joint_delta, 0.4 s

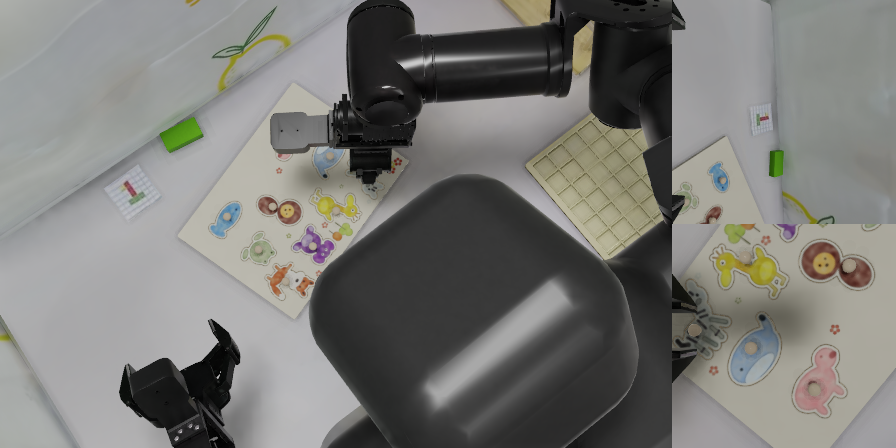R joints -35 -32 66 -97 -62 84 -17, 317 -135 54, 0 1 -100, 82 -57 0, 28. L joints 61 9 3 -143 7 29 -3, 253 221 183, 80 -13 -59, -14 -99 3, 107. Camera 115 66 1236, 13 -9 -99, -59 -81 0

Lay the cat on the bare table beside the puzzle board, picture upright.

R484504567546513433520499
